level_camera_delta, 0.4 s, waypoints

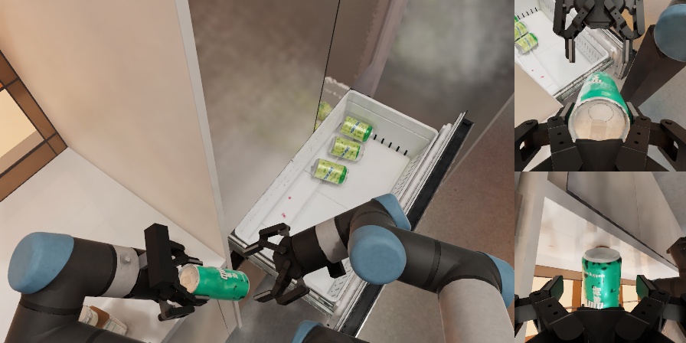R -8 733 234, -84 50 -20, 23 0 -97, 85. L -109 689 207, 59 79 15, 25 -1 -97, 56. Camera 1152, 0 84 54, 100 0 0

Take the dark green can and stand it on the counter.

R500500500500500500501 L450545538471459534474
